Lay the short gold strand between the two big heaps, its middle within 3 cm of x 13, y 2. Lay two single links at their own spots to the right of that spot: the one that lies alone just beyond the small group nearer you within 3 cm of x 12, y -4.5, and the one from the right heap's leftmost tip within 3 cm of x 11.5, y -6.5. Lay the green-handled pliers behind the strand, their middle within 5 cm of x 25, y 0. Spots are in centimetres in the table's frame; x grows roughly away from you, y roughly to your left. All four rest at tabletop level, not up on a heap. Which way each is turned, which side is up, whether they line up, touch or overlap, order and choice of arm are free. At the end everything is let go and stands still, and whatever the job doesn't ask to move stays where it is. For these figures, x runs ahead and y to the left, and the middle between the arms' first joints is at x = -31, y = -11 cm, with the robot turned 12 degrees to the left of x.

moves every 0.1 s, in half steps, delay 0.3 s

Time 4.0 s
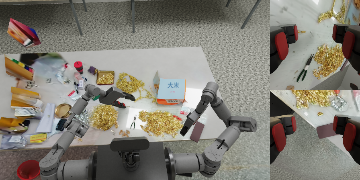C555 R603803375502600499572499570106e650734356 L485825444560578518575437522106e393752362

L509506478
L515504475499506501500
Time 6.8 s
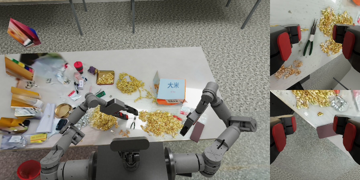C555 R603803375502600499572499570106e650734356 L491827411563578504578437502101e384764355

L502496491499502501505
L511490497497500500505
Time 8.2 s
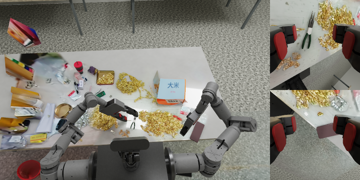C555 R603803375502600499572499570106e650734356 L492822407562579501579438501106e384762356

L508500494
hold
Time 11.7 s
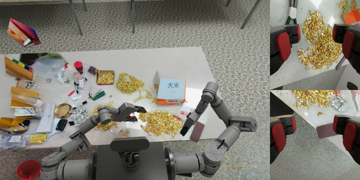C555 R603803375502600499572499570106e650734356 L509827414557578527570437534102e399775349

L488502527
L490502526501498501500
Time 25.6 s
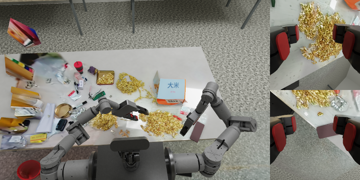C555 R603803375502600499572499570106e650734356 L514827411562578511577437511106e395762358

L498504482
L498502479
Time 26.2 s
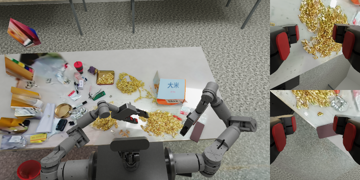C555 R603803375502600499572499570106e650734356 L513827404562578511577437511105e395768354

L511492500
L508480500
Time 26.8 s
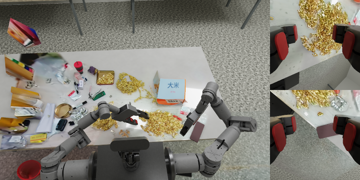C555 R603803375502600499572499570106e650734356 L514826402561579511578438512106e397769354

hold
hold
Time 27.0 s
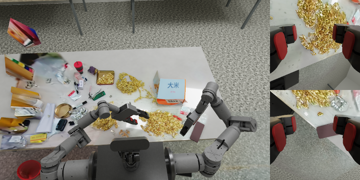C555 R603803375502600499572499570106e650734356 L514824402561579511578438512106e398768355

hold
hold
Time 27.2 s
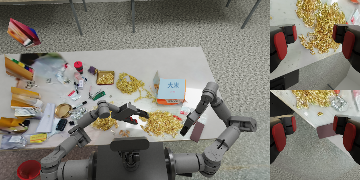C555 R603803375502600499572499570106e650734356 L514822402561579511578438512106e398767355

L488500495499498501500e493506496
L455502481497496503500e474514490
L419502464496496504500e451524482
L390506454498496509500e438528476
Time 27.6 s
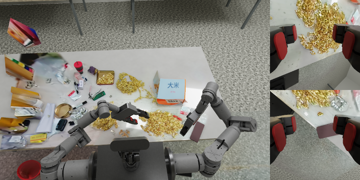C555 R603803375502600499572499570106e650734356 L514822402561579511578438512106e397767355

L382508451498496511500e438526473
L392508458499496510500e447520475
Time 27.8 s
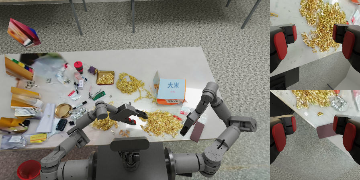C555 R603803375502600499572499570106e650734356 L508821399560579511578439513106e394769354

L430506473499496507500e462514482
L473502488e487504493
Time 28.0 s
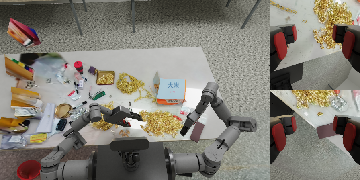C555 R603803375502600499572499570106e650734356 L496822394557581511580442515106e388772351

L494500497
hold
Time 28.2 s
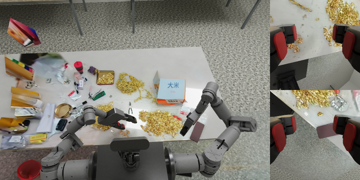C555 R603803375502600499572499570106e650734356 L486822390554583512582445517106e383773349

hold
hold
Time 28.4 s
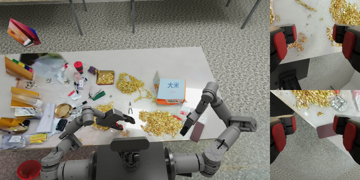C555 R603803375502600499572499570106e650734356 L484823389553584512582446517106e382774348

L492506503
L482514508
L479516511501502499500
L486510506
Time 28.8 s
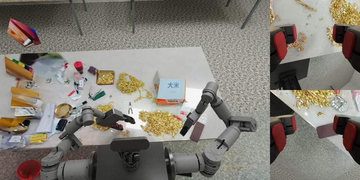C555 R603803375502600499572499570106e650734356 L484823389553584512582446517106e382774348

L487512505
L486516506
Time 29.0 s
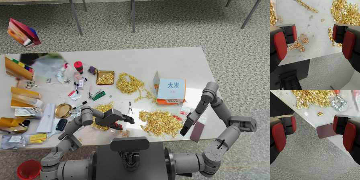C555 R603803375502600499572499570106e650734356 L482824390553584512582445517106e380774348

L492516503
L497512500
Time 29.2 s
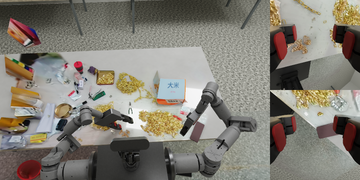C555 R603803375502600499572499570106e650734356 L480825391554583512582445516106e378775346

L493512499
L486516498
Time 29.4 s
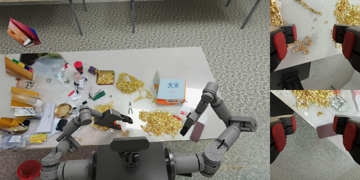C555 R603803375502600499572499570106e650734356 L479827392554583512582445516106e377776345

L496510507e492496500
L511504518500496500500e503492508
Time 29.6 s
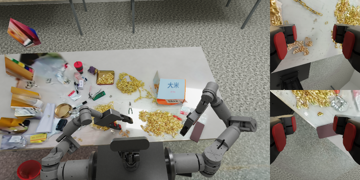C555 R603803375502600499572499570106e650734356 L479827392555583512581444516106e377776344

L516502521
L515500522499496499500
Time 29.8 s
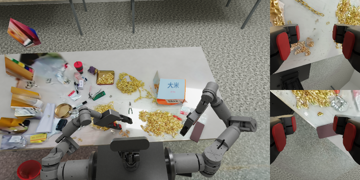C555 R603803375502600499572499570106e650734356 L478828392555583512581444516103e376777344

L511500515
L513502512501496499500
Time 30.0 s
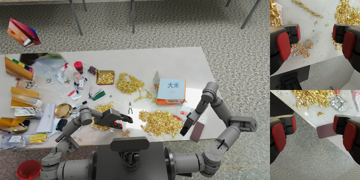C555 R603803375502600499572499570106e650734356 L480829394555583513581444517102e376776345

L518500516
L519502518500494500500
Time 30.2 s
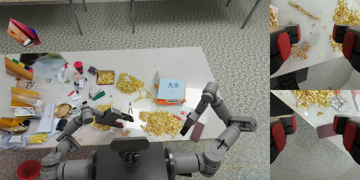C555 R603803375502600499572499570106e650734356 L481829396555582513580443519102e377776345

L521500519499494499500
L513500512
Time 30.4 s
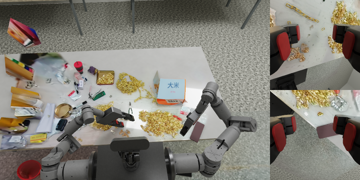C555 R603803375502600499572499570106e650734356 L483828398555582515580443519103e379776346

L513502507501496499500
L523500508503494497500
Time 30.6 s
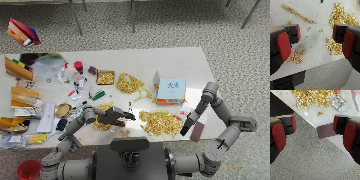C555 R603803375502600499572499570106e650734356 L485828400555582516579442521103e380776346

L526500507501494496500
L524500506500494497500
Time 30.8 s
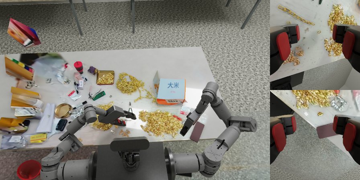C555 R603803375502600499572499570106e650734356 L487828401556581516578442522104e382776347

L524500500500494497500
L525500493500494497500
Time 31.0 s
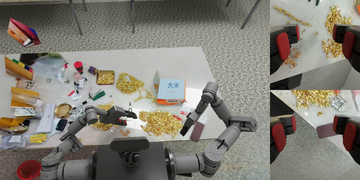C555 R603803375502600499572499570106e650734356 L489828402556580519577441523104e383777346

L525502490500496497500
L525500490501496496500
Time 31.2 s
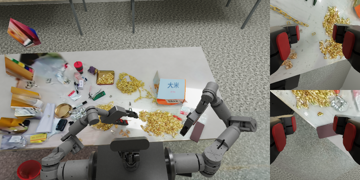C555 R603803375502600499572499570106e650734356 L492828403557580520576440524105e385778346

L524500492
L525500493500500497500
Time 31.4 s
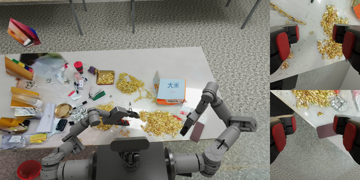C555 R603803375502600499572499570106e650734356 L495828402558579521575439525105e386779345

L527500495501500496500
L525500496e525520482
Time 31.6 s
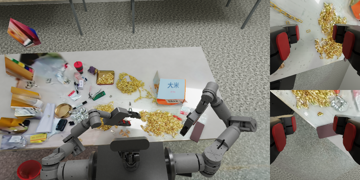C555 R603803375502600499572499570106e650734356 L497827401558578522574438526105e387780344

L523500502500500497500e528514488
L521500506
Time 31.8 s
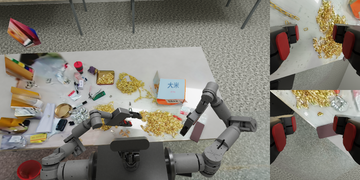C555 R603803375502600499572499570106e650734356 L500827401559577522573436526106e389781343

L517502508500502497500
L517500508
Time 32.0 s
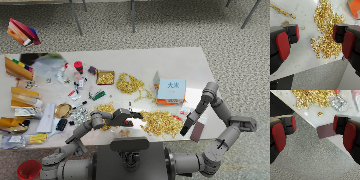C555 R603803375502600499572499570106e650734356 L503827400560577523572436525106e392782342

L500500500
L500500500
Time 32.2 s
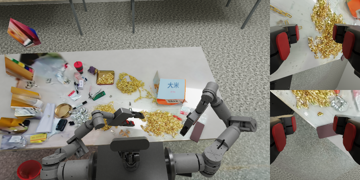C555 R603803375502600499572499570106e650734356 L505827401561576522572435525106e394782342

hold
hold
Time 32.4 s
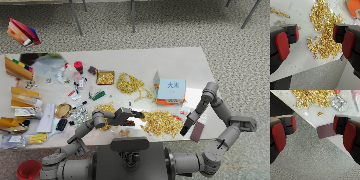C555 R603803375502600499572499570106e650734356 L506827402561576522571435525106e394782343

hold
hold
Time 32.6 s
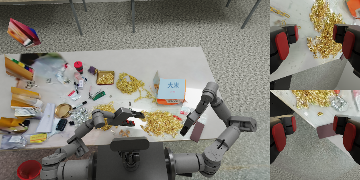C555 R603803375502600499572499570106e650734356 L506827401562576522571435525106e394782343

L504496501
L507492504
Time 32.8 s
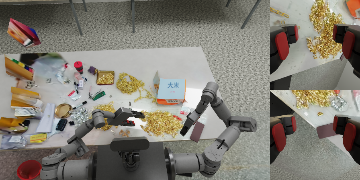C555 R603803375502600499572499570106e650734356 L506827402562576522571435525106e394782343

L504484501
L500474500
L500472500
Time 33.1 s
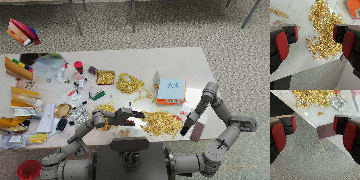C555 R603803375502600499572499570106e650734356 L506827402562576522571435525106e394782343

L501472501
L500484500
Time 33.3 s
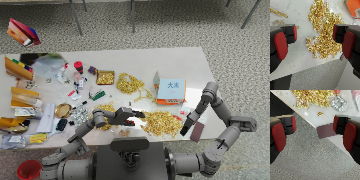C555 R603803375502600499572499570106e650734356 L507825402561576522572435525106e395781344

L500494500
hold
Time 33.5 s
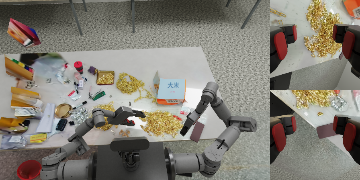C555 R603803375502600499572499570106e650734356 L507823402561576522572435525106e396780345

hold
hold
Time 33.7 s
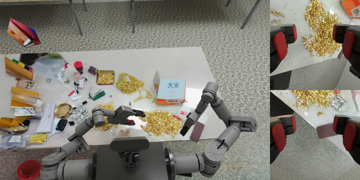C555 R603803375502600499572499570106e650734356 L507821402561576522572435525106e396779346

L485498505499498504500e498490509
L448486518496498513500e490458534
L411464526494500521500e483422560
L394440527493500526500e480398569
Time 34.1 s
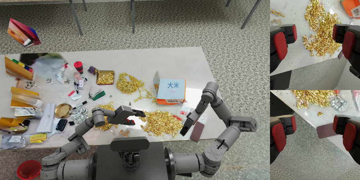C555 R603803375502600499572499570106e650734356 L506820402561576522572435525106e396778347

L404430515491502522500e483398557
L435448506493500513500e487430535
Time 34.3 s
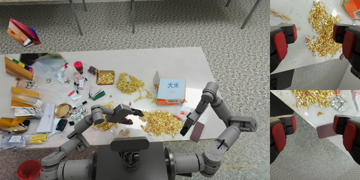C555 R603803375502600499572499570106e650734356 L500818404556580520576440527106e395772351

L473476500e493470513
L494496500
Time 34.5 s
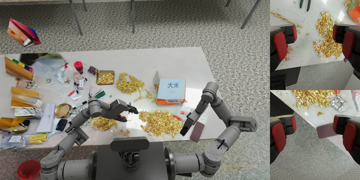C555 R603803375502600499572499570106e650734356 L488812406548586518581448529106e393762357

hold
hold
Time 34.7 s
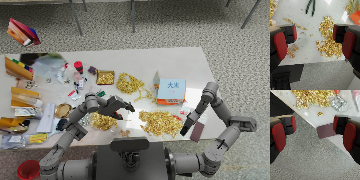C555 R603803375502600499572499570106e650734356 L483807407545588517582452530106e391756361

hold
hold
